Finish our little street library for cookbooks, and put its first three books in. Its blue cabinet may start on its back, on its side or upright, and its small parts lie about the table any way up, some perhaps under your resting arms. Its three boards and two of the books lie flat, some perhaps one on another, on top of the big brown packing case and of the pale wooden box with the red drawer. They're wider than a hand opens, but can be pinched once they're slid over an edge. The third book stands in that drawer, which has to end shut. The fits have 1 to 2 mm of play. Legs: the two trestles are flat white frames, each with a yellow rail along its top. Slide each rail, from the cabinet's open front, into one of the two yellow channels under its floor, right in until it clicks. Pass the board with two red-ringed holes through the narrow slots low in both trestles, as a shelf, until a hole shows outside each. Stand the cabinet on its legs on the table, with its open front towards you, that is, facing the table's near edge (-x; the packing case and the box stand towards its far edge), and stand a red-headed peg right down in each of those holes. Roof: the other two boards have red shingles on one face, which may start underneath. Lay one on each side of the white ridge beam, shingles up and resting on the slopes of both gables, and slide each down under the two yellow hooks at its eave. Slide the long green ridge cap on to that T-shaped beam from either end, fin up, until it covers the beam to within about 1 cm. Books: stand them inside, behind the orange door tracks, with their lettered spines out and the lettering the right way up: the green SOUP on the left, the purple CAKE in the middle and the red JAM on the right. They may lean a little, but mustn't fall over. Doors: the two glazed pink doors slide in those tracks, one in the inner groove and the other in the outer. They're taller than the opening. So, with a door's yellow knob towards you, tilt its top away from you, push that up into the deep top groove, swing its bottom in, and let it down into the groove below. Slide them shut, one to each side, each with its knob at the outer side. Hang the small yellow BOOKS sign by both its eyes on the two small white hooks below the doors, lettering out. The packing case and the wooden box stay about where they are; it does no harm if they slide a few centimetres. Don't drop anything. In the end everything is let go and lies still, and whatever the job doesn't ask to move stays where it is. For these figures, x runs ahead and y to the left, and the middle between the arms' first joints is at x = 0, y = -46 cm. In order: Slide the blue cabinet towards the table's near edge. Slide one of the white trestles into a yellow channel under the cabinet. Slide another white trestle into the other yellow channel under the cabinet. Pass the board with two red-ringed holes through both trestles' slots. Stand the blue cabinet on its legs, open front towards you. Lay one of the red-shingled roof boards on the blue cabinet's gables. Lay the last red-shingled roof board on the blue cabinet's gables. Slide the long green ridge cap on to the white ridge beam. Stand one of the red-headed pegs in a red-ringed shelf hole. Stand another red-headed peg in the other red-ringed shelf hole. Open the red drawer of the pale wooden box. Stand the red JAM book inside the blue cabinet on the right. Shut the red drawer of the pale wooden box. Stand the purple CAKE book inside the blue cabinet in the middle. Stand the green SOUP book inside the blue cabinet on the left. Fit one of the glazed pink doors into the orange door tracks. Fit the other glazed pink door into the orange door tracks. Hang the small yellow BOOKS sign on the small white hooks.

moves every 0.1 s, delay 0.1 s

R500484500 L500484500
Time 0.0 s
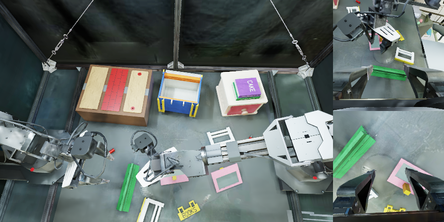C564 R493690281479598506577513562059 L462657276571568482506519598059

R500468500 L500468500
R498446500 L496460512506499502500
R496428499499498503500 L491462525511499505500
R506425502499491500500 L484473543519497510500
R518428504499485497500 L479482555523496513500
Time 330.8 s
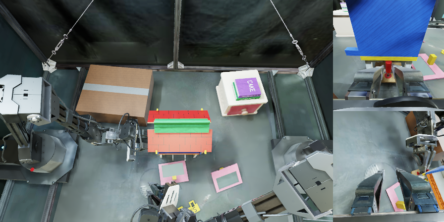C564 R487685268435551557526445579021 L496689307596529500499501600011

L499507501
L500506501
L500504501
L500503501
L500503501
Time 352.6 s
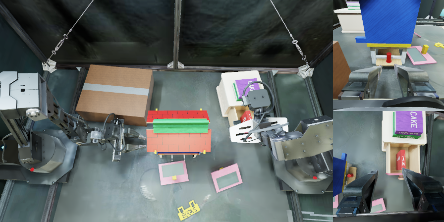C564 R566653316501580560598489514046 L483689307595530500499501600021

R454444530513487513500
R453443533516485514500
R454443535518484514500
R455441535520483513500
R456438534522483512500
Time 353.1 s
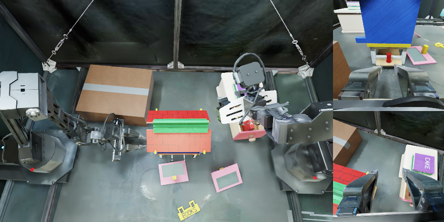C564 R547632330474563573594498535046 L483689307595530500499501600021

R458435532525481510500
R458434529528479508500
R461437523530478505500
R464439518531478503500
R467445511530478500495
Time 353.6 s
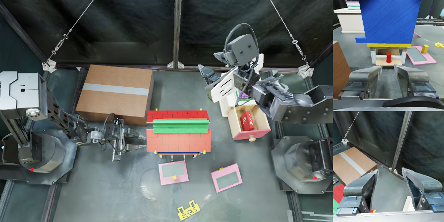C564 R528606344443527578576482562046 L483689307595530500499501600021

R469450506530478498495
R472460499530477495500
R475468495529478493500
R478480492528478490500
R480489489527478487500
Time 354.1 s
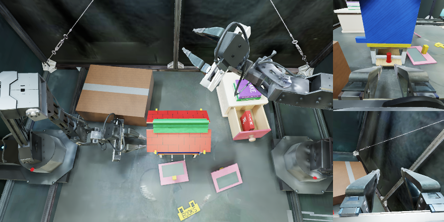C564 R515594344420505559547445569042 L483689307595530500499501600021

R484500487526478485500
R488508487524479483500
R494520487522479481500
R498530488520479479500
R504540490517480477500
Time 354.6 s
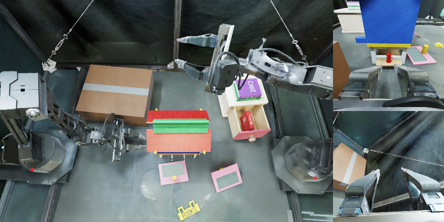C564 R510601338406516532503414551042 L483689307595530500499501600021

R509548491516480475500
R518553493514481473500
R524556494512481472500
R533559497509482471500
R539560497507483470500
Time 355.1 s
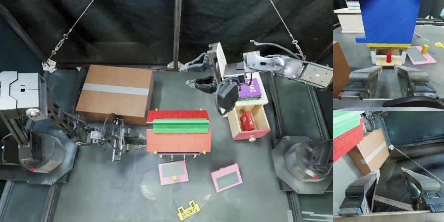C564 R517622335413547511457414528042 L483689307595530500499501600021

R546556499504485470500
R549553499502485471500
R554549499500486471500
R557546499499488472500
R561541498497489472500
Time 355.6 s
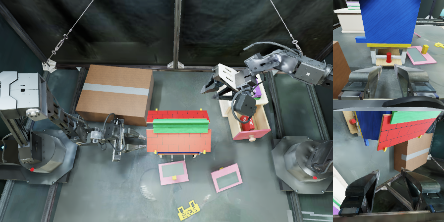C564 R541649334446584495416447507042 L483689307595530500499501600021

R563537498496489472500
R563532496495490474500
R560527495494492475500
R554521495494494478500
R549517495494494481500
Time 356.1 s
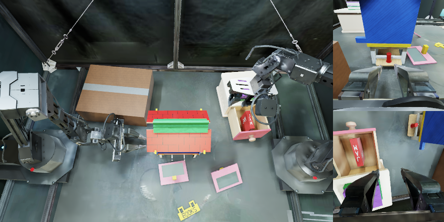C564 R568663332485598483401484495042 L483689307595530500499501600021

R540513497494496486500
R534511498495498489500
R521507499496500493500
R512505498497500496500
R503502496498499498500
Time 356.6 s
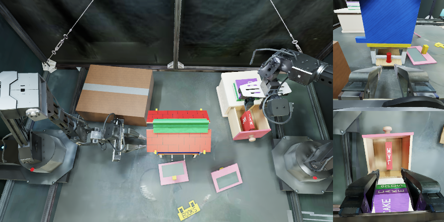C564 R581667331502597478400500492042 L483689307595530500499501600021

R499501495499498500500
R498500495
R497500495
R497499496
R497499496
R497499496
R497499496
R497499496
R497498497
R497499496
R497499496
R497499497
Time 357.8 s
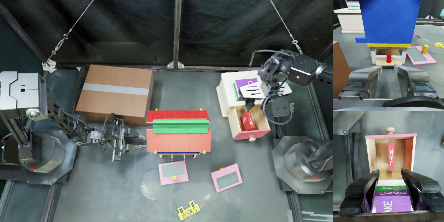C564 R582668331503597477400501491042 L483689307595530500499501600021

R498499498
R498499498
R499499498
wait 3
R499508497
R499517495
R499514496
R500515496
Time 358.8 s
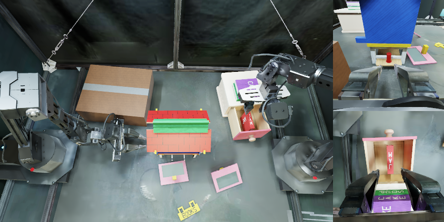C564 R581671329503597477400500490042 L483689307595530500499501600021

R500516496
R500517496
R500511497
R500510497
R500509497
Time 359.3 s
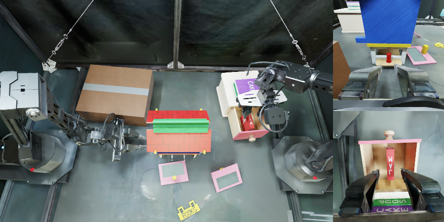C564 R581676328502597477401500490042 L483689307595530500499501600021

R500510498
R500510497
R499510498
R500510497
R500507498
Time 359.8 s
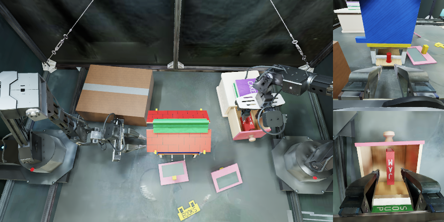C564 R581680327502597477401500490042 L483689307595530500499501600021

R500504499
R500502499
hold
R500502499
hold
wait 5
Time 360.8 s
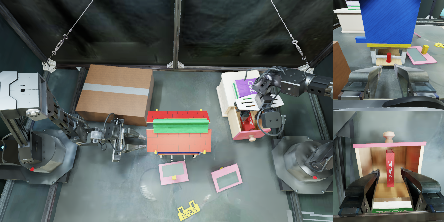C564 R581681327503597477401500490042 L483689307595530500499501600021

R500501500499501500460
R500500500500501500460
R501500501500501500473
R501500501500500500486
R501500501500500500486
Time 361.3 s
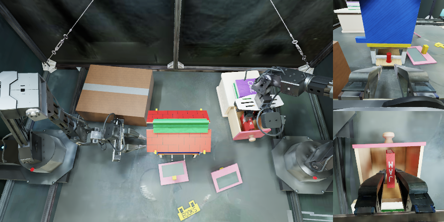C564 R581681326502597476400500490015 L483689307595530500499501600021

R501500501500501500486
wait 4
R501485500
R501471499
R500459500
R498455502
R498454503
R497454503501500500490
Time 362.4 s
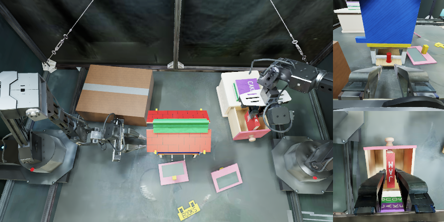C564 R582669325503597475400501490015 L483689307595530500499501600021

R491455500502498496490
R484456498502497493490
R471455487503495488490
R464455480505494483490
R461458469509494480490
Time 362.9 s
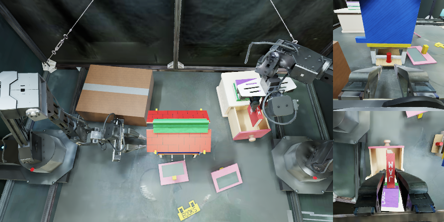C564 R575651323515596477401513489015 L483689307595530500499501600021

R462461462512494480490
R466468454515495481490
R470474449518496483490
R475481445523497486490
R478487441526497488490
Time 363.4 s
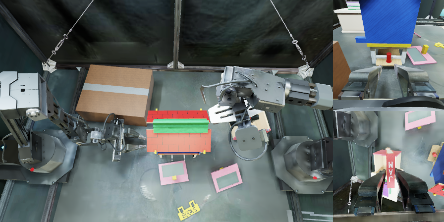C564 R559638303548588500413548492015 L483689307595530500499501600021

R483495439530497492490
R487501437532496496490
R489509441534495502490
R490515445536494506490
R488521455535493511490
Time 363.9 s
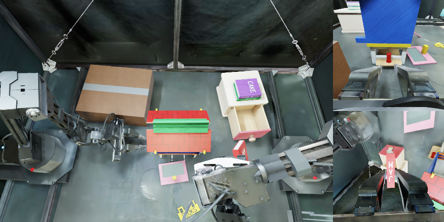C564 R553641279555574539417555513015 L483689307595530500499501600021

R485524462534492515490
R478528474532490519490
R472530481530487521490
R463531492527485521490
R458530499526484520490
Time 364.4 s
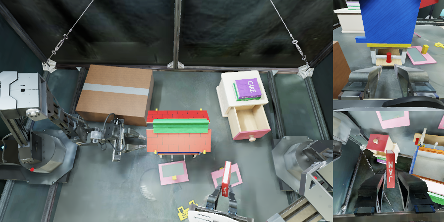C564 R544655266532552579406526521015 L483689307595530500499501600021

R457526504522484517490
R458521505518484514490
R463516503513486510490
R468512500510487508490
R477503500506491507490
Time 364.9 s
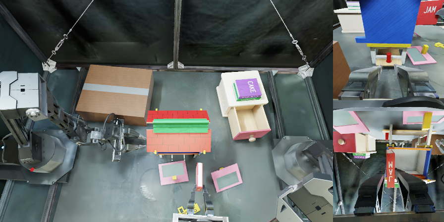C564 R528669268506530595400506504015 L483689307595530500499501600021

R483496500503495506490
R490490503501498505490
R493487507500500505490
R495487506500501504490
R496487505500501504490
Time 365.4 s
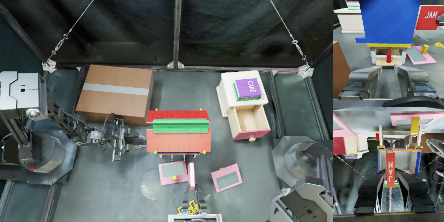C564 R523672270499525597400503498015 L483689307595530500499501600021

R497487503500500504490
R498488501500500504490
R498488501499500504490
R498488500499500504490
R498488500499500503490
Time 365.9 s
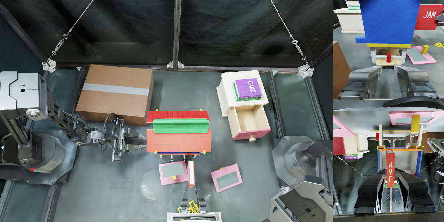C564 R523671270500525597400503499015 L483689307595530500499501600021

R498488500499500503490
R498488501500500503490
R498488501500500504490
R498488501500500504490
R498488501500500503490
R497487500500500503490
R498488501500500503490
R498488501500500503490
R497488501499499503490
R497488501499499503490
R497488500499500504490
R497487500499500504490
R498487501500500503490
R498487501500500503490
R498487501500500503490
R497487500500500503490
R497487500500500503490
R497488500499500504490
R497488500499499503490
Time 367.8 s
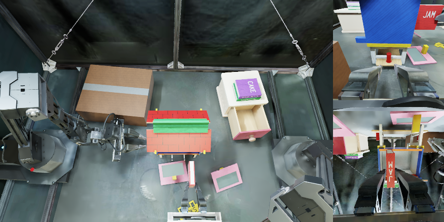C564 R523671271500525597400503499015 L483689307595530500499501600021

R497488500499499503490
R497486506499499504490
R496485511500499505490
R496484509500500505490
R496483511499500505490
R496482510499500505490
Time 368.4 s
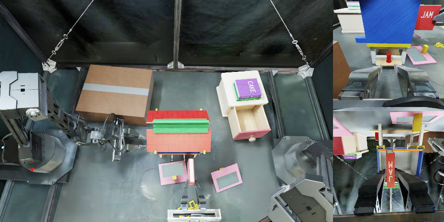C564 R523671273499524597400503499015 L483689307595530500499501600021

R496482510499499505490
R496483507499500505490
R497484508500500505490
R497484508500499505490
R496483510500499505490
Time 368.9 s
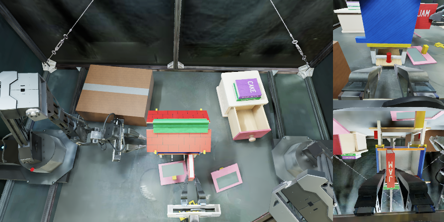C564 R523670276499524597400502498015 L483689307595530500499501600021

R496483509499500505490
R497484506499500505490
R497485504499500505490
R497485501499500504490
R497485501499500504490
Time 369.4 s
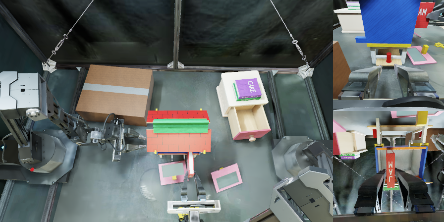C564 R523670278498523597400501498015 L483689307595530500499501600021

R497486501500499504490
R497486501500500504490
R497486501499500504490
R498486501499500504490
R498486501499500504490
R498486501499500504490
R498486501499500504490
R498486501499500504490
R498486501499500504490
R498486501499500504490
R498489501500500503490
R499493501
R499496501
R499497500
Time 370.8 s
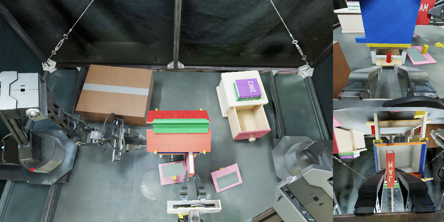C564 R522667278498524597400499498015 L483689307595530500499501600021

R499497500
R499497500
R499497500
R499498500
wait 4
R500502500
R500504500
R500503500
R500503500
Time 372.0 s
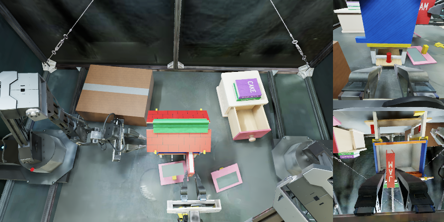C564 R522666279498524597400498498015 L483689307595530500499501600021

R501503500
R501503500
R501503500
R501503500
R501503500
R501503500
R501503500
R501503500
R501503500
R501503500
R501503500
R501503500
R501503500
R501502501
R501503500
R501503500
R501502501
R501502501
R501503501
R501503501
R501503501
R501502501
hold
R501501503
R501502506500500499490
R500502507
R500500508
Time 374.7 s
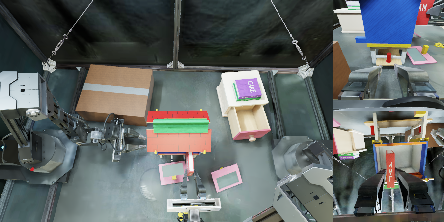C564 R522667280498524597400498498015 L483689307595530500499501600021

R501500509
R500500508
R500500508500500499490
R500500508
R501500508
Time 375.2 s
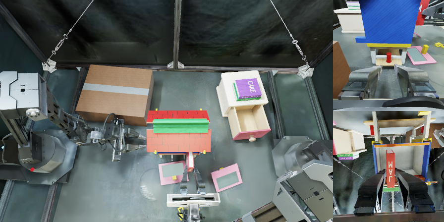C564 R522668283498525597400498499015 L483689307595530500499501600021

R501500508
R500500508
R500500507
R500500508
R500500508
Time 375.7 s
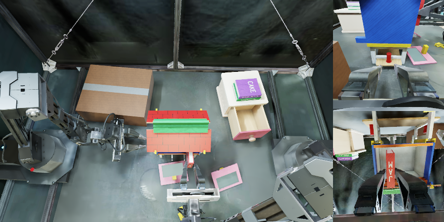C564 R522668286498525597400499499015 L483689307595530500499501600021

R500500508
R500499508
R500500509
R500500508
R500500508
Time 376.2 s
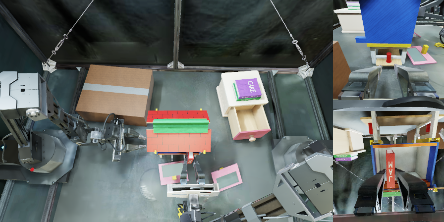C564 R522668290498525597400499499015 L483689307595530500499501600021

R500499508
R500499507
R500500508
R500500509
R500500508
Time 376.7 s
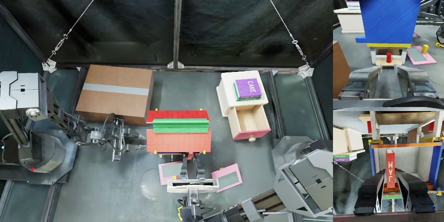C564 R522668293498525597400499498015 L483689307595530500499501600021

R500500508
R500500508
R500500508
R500500508
R500500508
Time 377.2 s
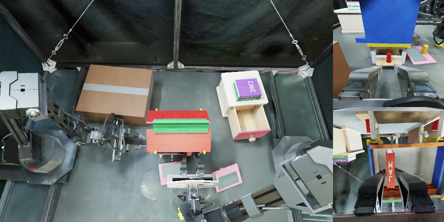C564 R522668297498525597400499499015 L483689307595530500499501600021

R500500508
R500500508
R500500509
R500500508
R500500509
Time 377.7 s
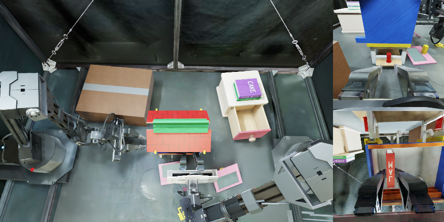C564 R522668300498525597400499499015 L483689307595530500499501600021

R500501508
R501501508
R500500508
R500500509
R500500508
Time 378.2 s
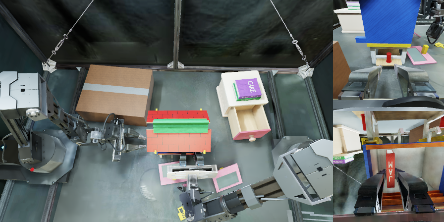C564 R522667303498525597400499499015 L483689307595530500499501600021

R500501505
R500501502
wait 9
R500502500
R500505499
R501507500
R501509500
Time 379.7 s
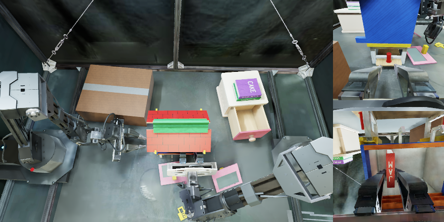C564 R522668305498525597400498498015 L483689307595530500499501600021

R500511500
R500513500
R501511500
R501508500
R501506500
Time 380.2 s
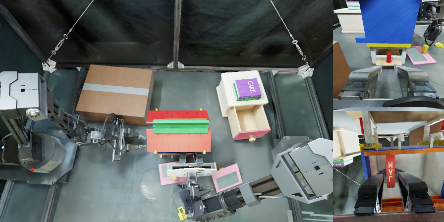C564 R522669305498525597400498498015 L483689307595530500499501600021

R501506500
R501506500
R501506500
R501505500
R501502500
R501502500
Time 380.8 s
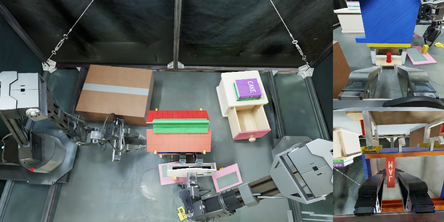C564 R522671305498524597400499498015 L483689307595530500499501600021

R501502500
R500502500
R500502501
R501502500
R501502500
R501502500
R500502500
R500502500
R500502500
R500502500
R500502500
R500502500
R501502500
R500502499
hold
R500501500500501499514
R501501500500501499509
R500501500500500500506
hold
R499498500
hold
R500498500
R499498500
R500498501
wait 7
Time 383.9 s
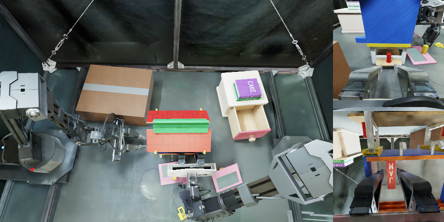C564 R523671305498524597400500498024 L483689307595530500499501600021

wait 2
R500495487
R501492474
R502490462
R502490456
R509489453498499500500
R516488452
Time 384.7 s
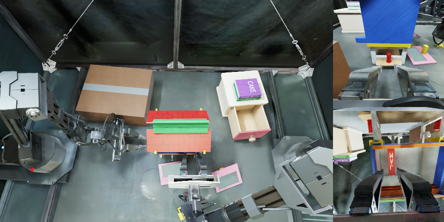C564 R524667294499524597400498499023 L483689307595530500499501600021

R527485447497499501500
R534481443495498502500
R541478444494497503494
R546478447494497502494
R552479454495497500493
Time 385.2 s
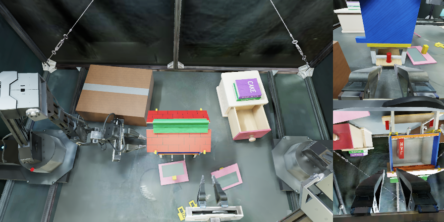C564 R538659270496530595400495497018 L483689307595530500499501600021

R556481459495497499500
R561484468495496498494
R565487476495495497495
R560501498494495498494
R554513517494495499500
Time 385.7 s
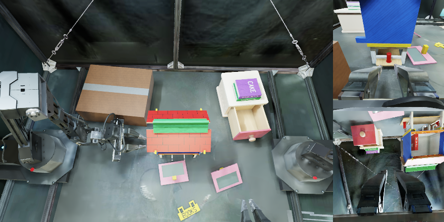C564 R561653257492536593400495493008 L483689307595530500499501600021

R536528537495497499494
R523538548496498499500
R513543553496499499500
R510544555496500498500
R510543556497500497500
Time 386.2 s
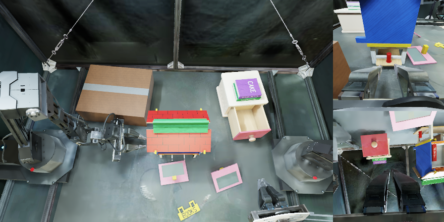C564 R575667277487544589401494489000 L483689307595530500499501600021

R513543556497500497500
R519541556496501496500
R523540556496501494500
R517527536498501495500
R509513517500501496500
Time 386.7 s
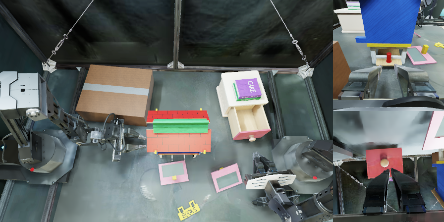C564 R582682298490551586401497490000 L483689307595530500499501600021

R504505505
R503503503
R504503503
R504503503
R504503503
R504502503
R504502503
R503502503
R503502503
R503502503
R503502502
R503503502
R503502502
R503502502
R503502502
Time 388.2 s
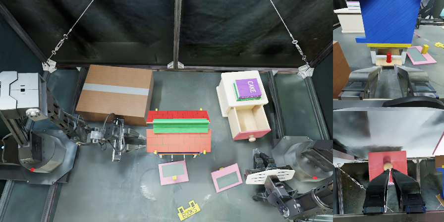C564 R583683300490552585401498490000 L483689307595530500499501600021

R503502502
R503502502
R502502501
R501501501
hold
hold
